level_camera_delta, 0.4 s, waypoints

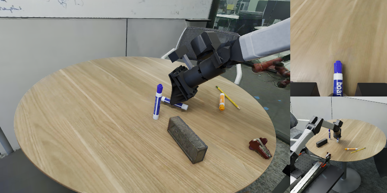R 126 307 502, -61 70 37, 50 -2 87, 15. Camera 334, 4 51 86, 100 -8 0

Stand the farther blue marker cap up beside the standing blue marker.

R570473424502543505485
